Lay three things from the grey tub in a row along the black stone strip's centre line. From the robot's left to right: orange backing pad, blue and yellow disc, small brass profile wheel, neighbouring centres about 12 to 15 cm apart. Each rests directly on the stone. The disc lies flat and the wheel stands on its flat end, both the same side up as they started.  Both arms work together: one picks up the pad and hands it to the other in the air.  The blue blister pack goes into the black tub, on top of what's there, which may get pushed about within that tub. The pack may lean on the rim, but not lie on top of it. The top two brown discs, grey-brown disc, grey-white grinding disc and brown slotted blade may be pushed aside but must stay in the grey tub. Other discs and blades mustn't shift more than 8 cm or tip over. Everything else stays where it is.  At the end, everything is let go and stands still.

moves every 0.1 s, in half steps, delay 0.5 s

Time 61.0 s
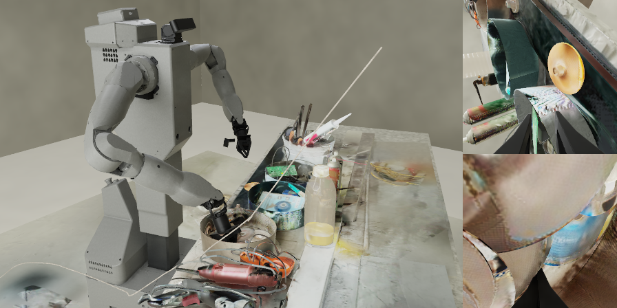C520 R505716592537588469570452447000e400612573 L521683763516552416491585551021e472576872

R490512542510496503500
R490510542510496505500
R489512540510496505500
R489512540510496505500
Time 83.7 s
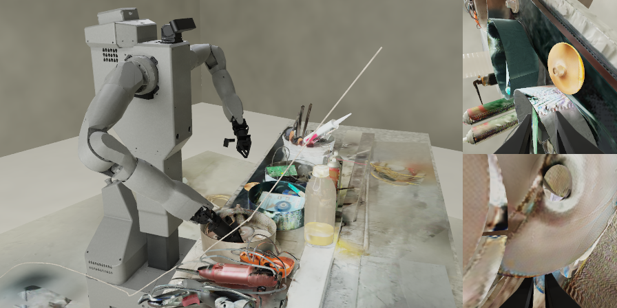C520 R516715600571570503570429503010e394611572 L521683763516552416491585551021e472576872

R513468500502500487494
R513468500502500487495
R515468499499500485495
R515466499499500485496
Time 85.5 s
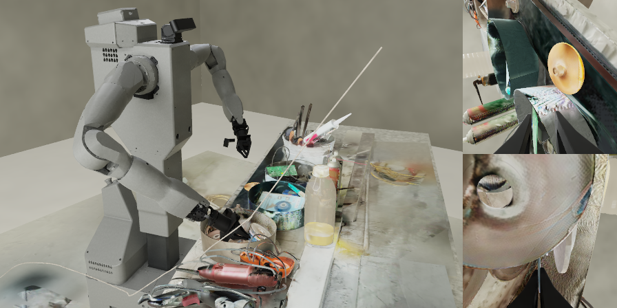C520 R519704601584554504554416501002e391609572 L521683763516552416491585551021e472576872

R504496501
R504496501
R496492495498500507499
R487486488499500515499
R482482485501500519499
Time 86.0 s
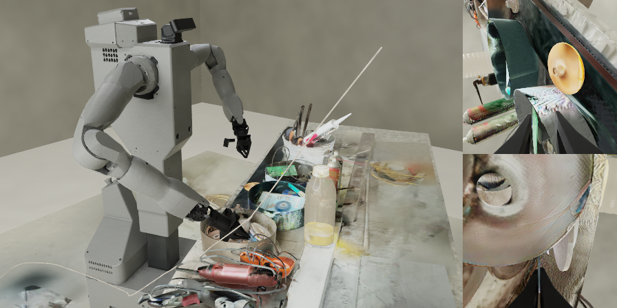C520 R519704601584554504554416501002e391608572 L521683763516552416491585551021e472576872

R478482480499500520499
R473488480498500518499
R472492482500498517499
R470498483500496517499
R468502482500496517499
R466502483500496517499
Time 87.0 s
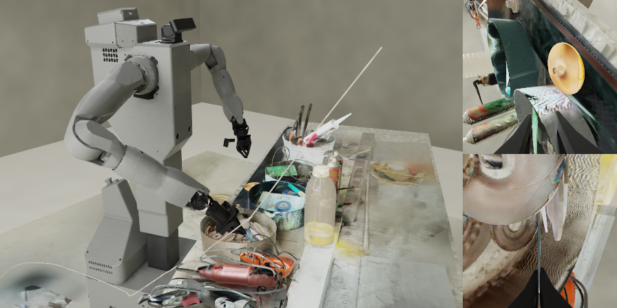C520 R515696596574567505567426503002e386600569 L521683763516552416491585551021e472576872

R473518495499498509499
R471518498499498509499
R470518498499496509499
R464518496500494511499
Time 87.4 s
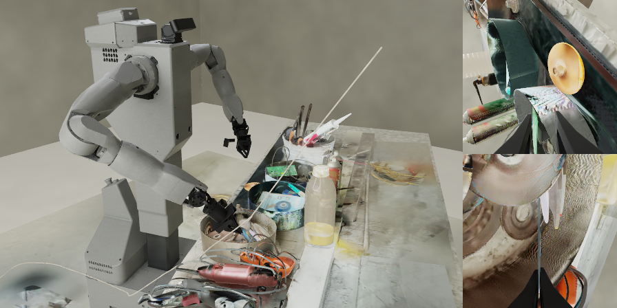C520 R511694594571571507570429506002e384597569 L521683763516552416491585551021e472576872

R466518493500496511499
R473518495499498509499
R478518499498500507499
R482520502500500506499
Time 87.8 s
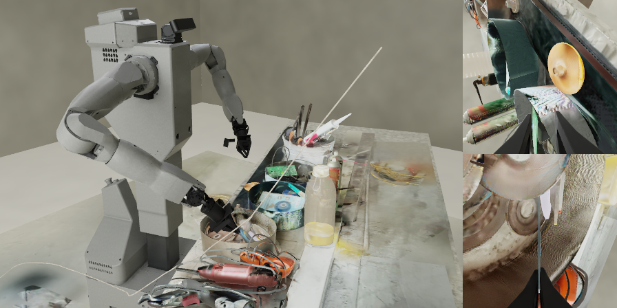C520 R509693593570571508571430508002e382595568 L521683763516552416491585551021e472576872

R482520502501500508499
R481520501501500508499
R480520499499500509499
R485516499500500506499
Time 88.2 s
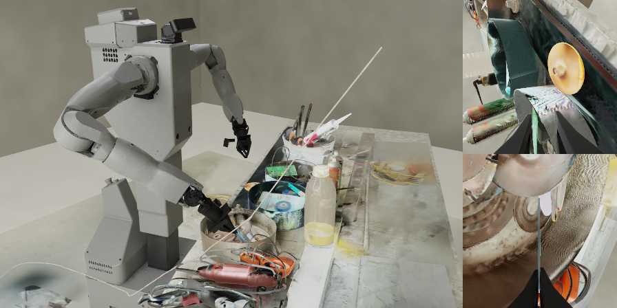C520 R507693591568572509572431510002e380594568 L521683763516552416491585551021e472576872

R489514500
R491510499
R494506500
R496504499
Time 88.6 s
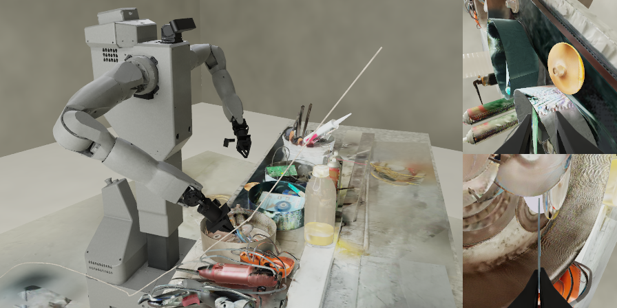C520 R506693591568573509572431510002e380593568 L521683763516552416491585551021e472576872

R498504501
hold
hold
hold
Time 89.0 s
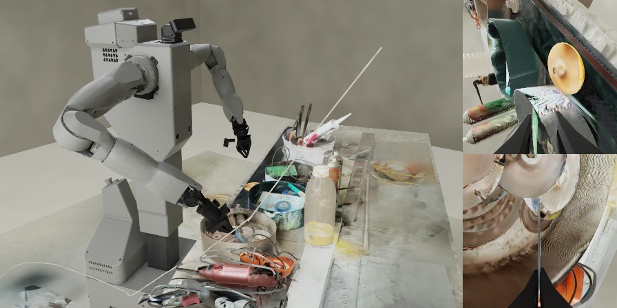C520 R505694592567574510573432510002e380593568 L521683763516552416491585551021e472576872

R489466510501498491499
R480430522503498484499
R473410531501498480499
R472412521501500480499
R478430538501500480499
R480446556502498482499
R486476571503496486499
R492496582504496488499
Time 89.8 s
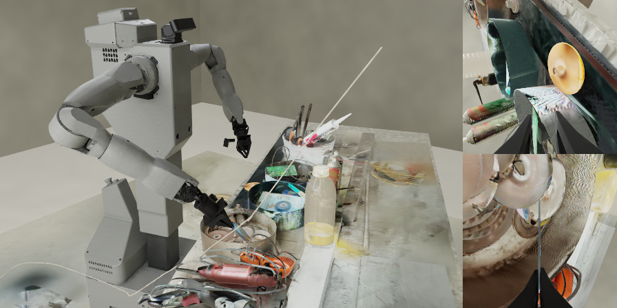C520 R503687596571569512569428510002e376590568 L521683763516552416491585551021e472576872

R495506579503496490499
R496506582502496489499
R498504582502496489499
R498504582502496489499
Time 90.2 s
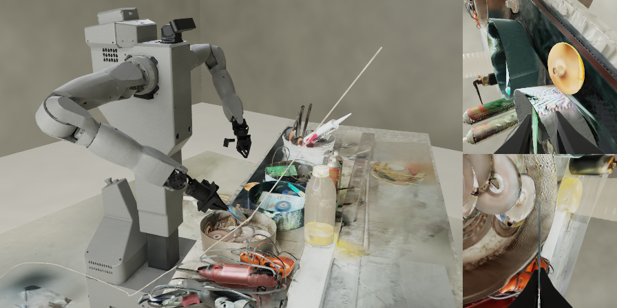C520 R499673603580559513559419509002e368583569 L521683763516552416491585551021e472576872

R498504554502496493499
R499502556504496492499
R500502564503496490499
R499504577502496489499
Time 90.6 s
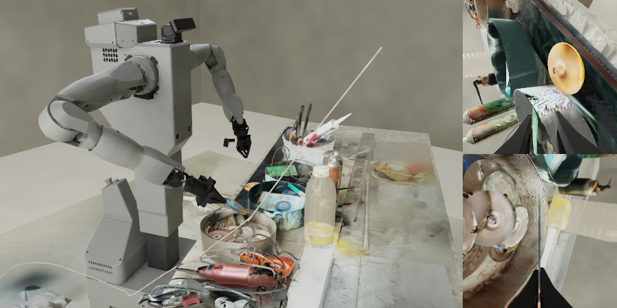C520 R498674617583553515552415509002e370586569 L521683763516552416491585551021e472576872

R496506559504496492499
R499502560504496492499e512540509
R501500566502498489499
R495506580502498487499e520558514
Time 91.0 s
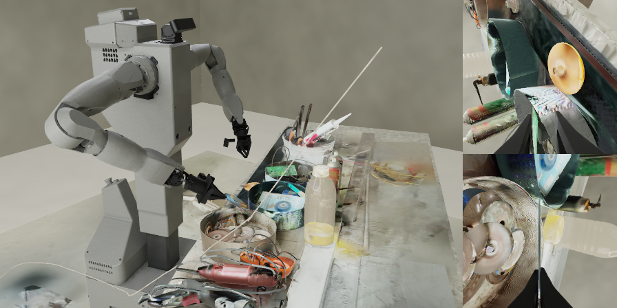C520 R497675629586548517547412509002e374591569 L521683763516552416491585551021e472576872

R488514572505496496499
R495508568505496496499
R505502560500498489499
R506506574502496487499
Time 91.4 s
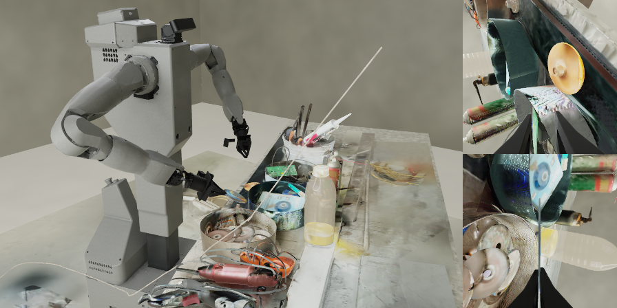C520 R498676639588543519542409509002e377597570 L521683763516552416491585551021e472576872

R503516590505496492499
R506518585504498492499
R512514579503500490499
R514514578504500492499e523578540
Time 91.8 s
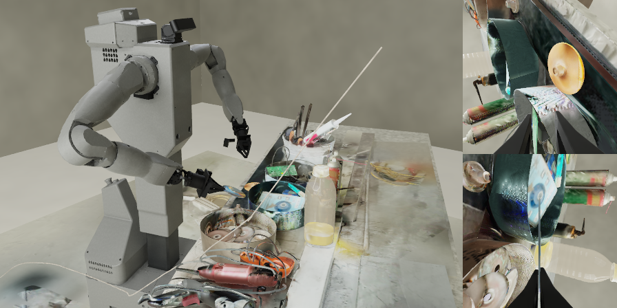C520 R496677652590538521537407508002e380606572 L521683763516552416491585551021e472576872

R514518580504500492499e519580546
R509522582504500492499
R501520555
R507512553
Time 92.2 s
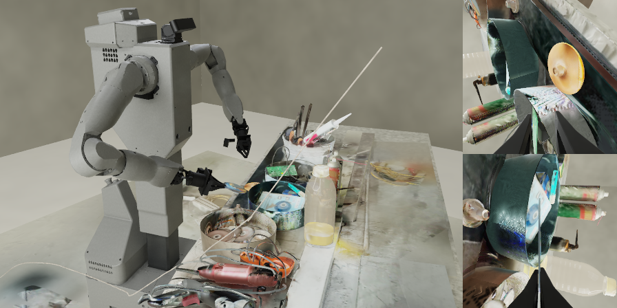C520 R497680666592532523531405508002e386617576 L521683763516552416491585551021e472576872

R514510557500500494499
R517514568501500491499e508568557
R509510559504498494499e494554549
R504520556503500497499e493554550
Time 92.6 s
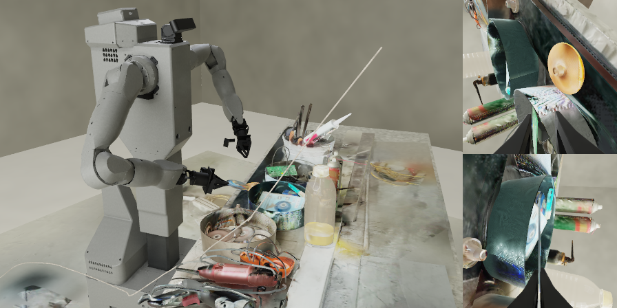C520 R499684680593528524527404506002e391631584 L521683763516552416491585551021e472576872

R506530562502500495499
R511534558
R518530544
R520526525e490534542
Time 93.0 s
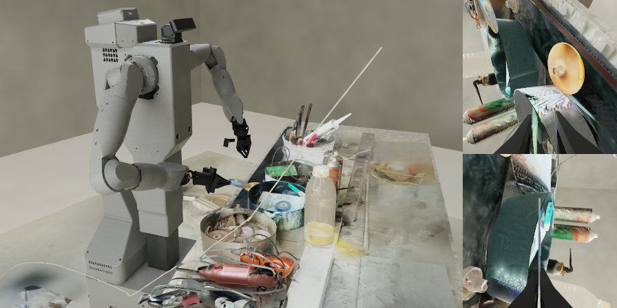C520 R502686690594524523523403506002e394640591 L521683763516552416491585551021e472576872

R517526511e480530537
R507534506
R498534511
R506522504
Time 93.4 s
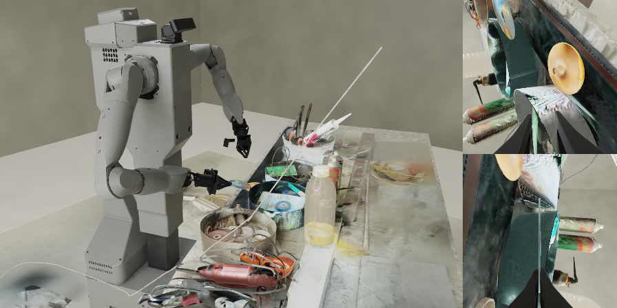C520 R503692700594523524522403505002e394649600 L521683763516552416491585551021e472576872

R510508505e488514519
R511506502e484514521
R504512505
R497520510
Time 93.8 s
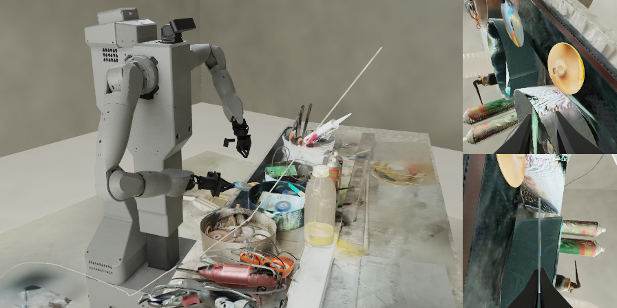C520 R506698702595522523521402505002e393654606 L521683763516552416491585551021e472576872

R503512503
R505502502
R503496501e491506510
R503496501e490504508
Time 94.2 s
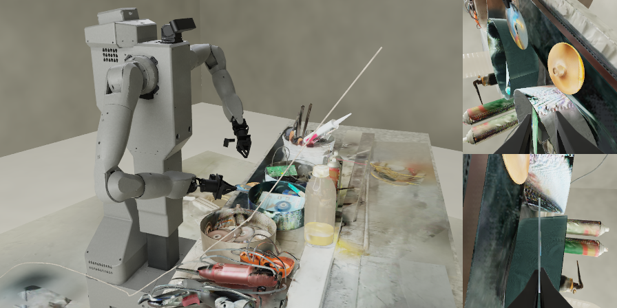C520 R509700701595521523520402505002e392655608 L521683763516552416491585551021e472576872

hold
R497500503
R502498499
R503498497
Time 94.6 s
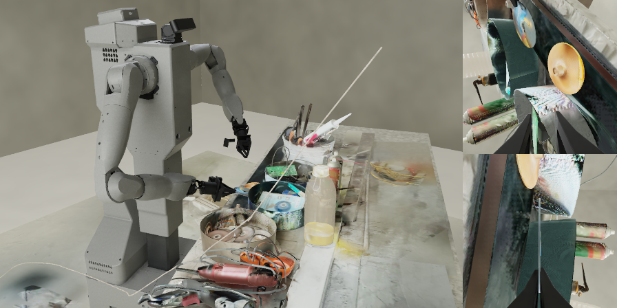C520 R508702702595522524521402505002e391656610 L521683763516552416491585551021e472576872

R504498499
hold
hold
hold
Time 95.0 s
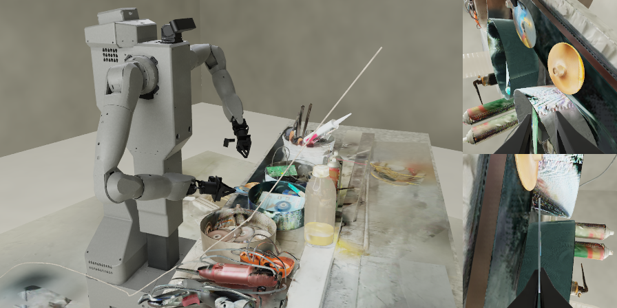C520 R508702703595522524521402505002e390657610 L521683763516552416491585551021e472576872

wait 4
R500508500
R502518499
R501520497
R501520497
R500514500e488508515
R501514502e487510516
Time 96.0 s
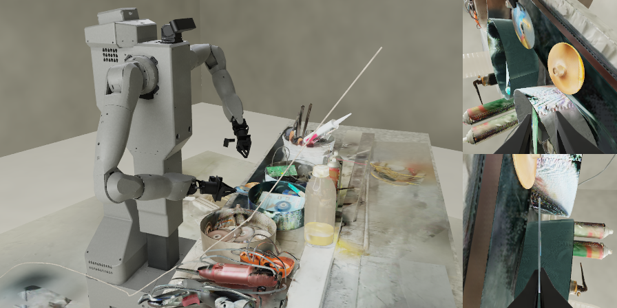C520 R509702702595521524521402505002e390657611 L521683763516552416491585551021e472576872

R497516503
R495520504
R498510501
hold
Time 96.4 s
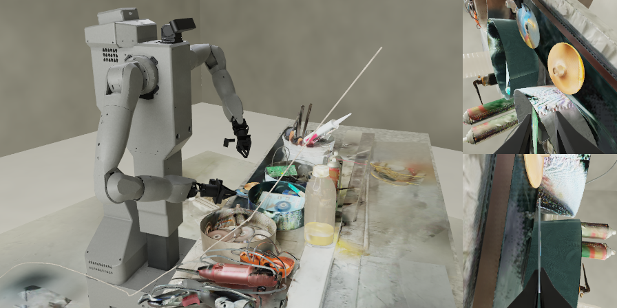C520 R509706702595521524520402505002e390658612 L521683763516552416491585551021e472576872

hold
hold
hold
R501502502497500516514
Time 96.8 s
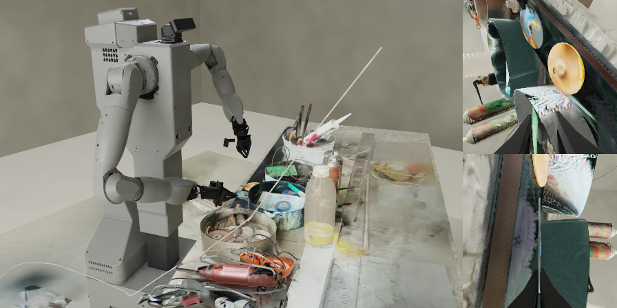C520 R509708701595521523521402505002e389659614 L521683763516552416491585551021e472576872

R501506502492500531513
R501502504490500538510
R510492498491500533500
R506494493493500526500e516496492
R502494493494500519500e502500499
R486500497497500510500
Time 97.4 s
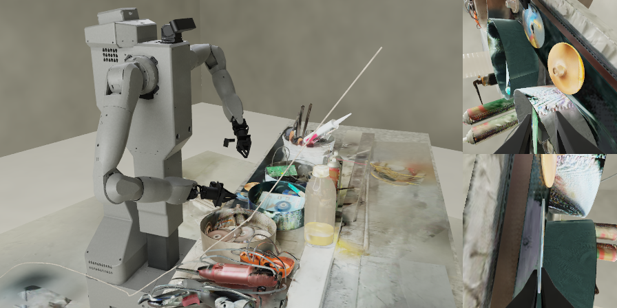C520 R508711703593529523528404507008e390659614 L521683763516552416491585551021e472576872

R475506503
R481502501
R483502495
R485500495e472502506
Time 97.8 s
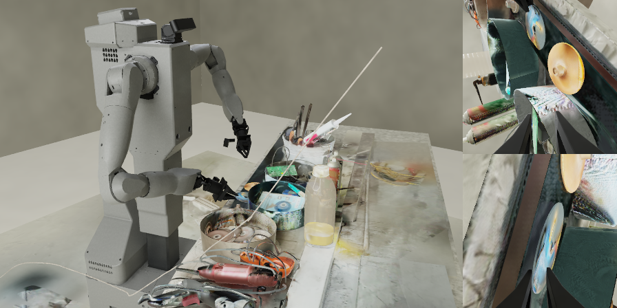C520 R510710702584550521548413512013e395658611 L521683763516552416491585551021e472576872

R486500497e471504508
R485506499
R487508505
hold
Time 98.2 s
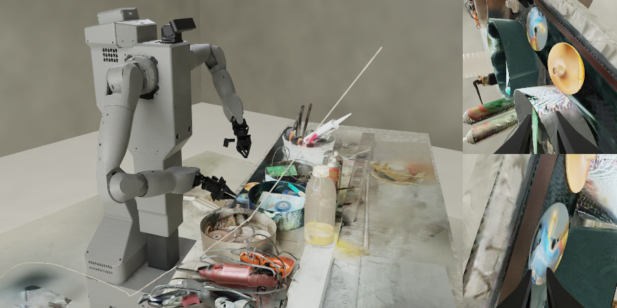C520 R507710703582553521551415512013e393658611 L521683763516552416491585551021e472576872

hold
hold
R488470490
R474440482
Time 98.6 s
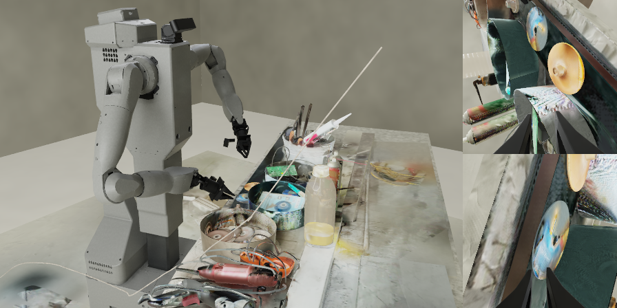C520 R505710702583552521551415512013e389658612 L521683763516552416491585551021e472576872

R468420478
R467424474e460472472
R467426474e457474475
R462426478
R468462493
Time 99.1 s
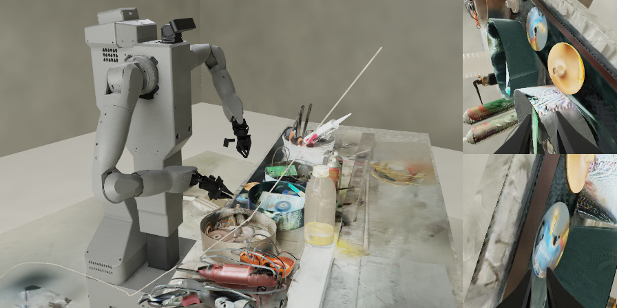C520 R503707702582553522552415512013e388657611 L521683763516552416491585551021e472576872

R489488493
R498506494
R499504498
hold
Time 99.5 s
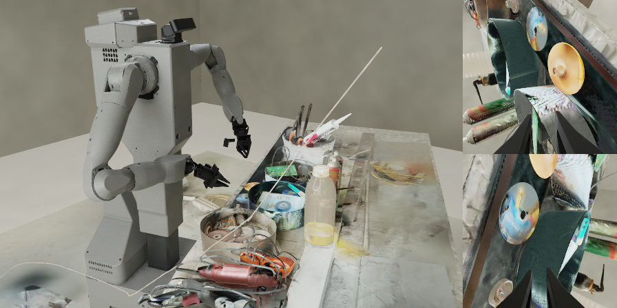C520 R498691697583552521550414513013e383651605 L521683763516552416491585551021e472576872

hold
hold
hold
hold
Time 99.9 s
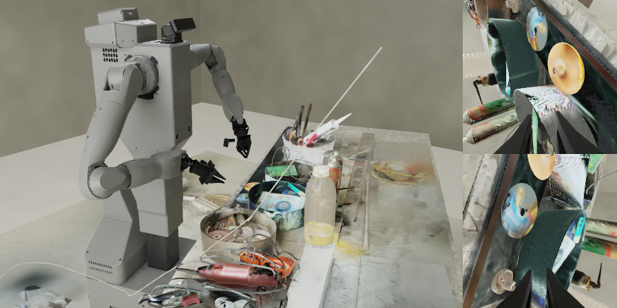C520 R495687696582552522551415513013e380649602 L521683763516552416491585551021e472576872

hold
hold
hold
hold
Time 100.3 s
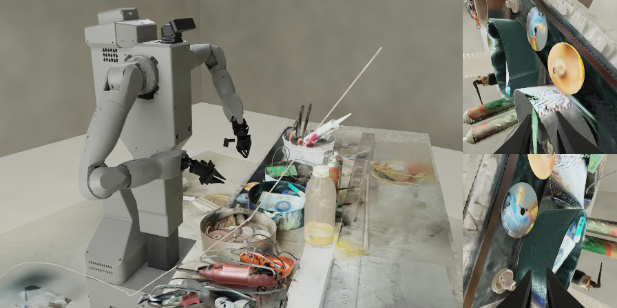C520 R495687696582552521551415513013e380649602 L521683763516552416491585551021e472576872

hold
hold
hold
hold
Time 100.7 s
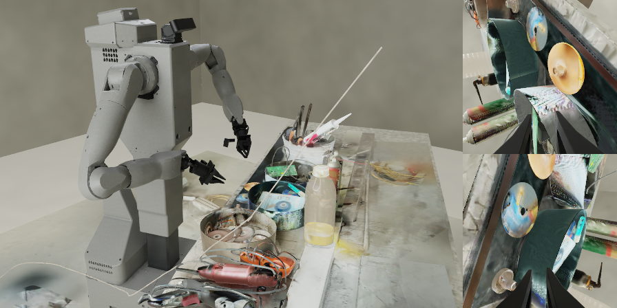C520 R495688696582552521551415513013e380649602 L521683763516552416491585551021e472576872

done
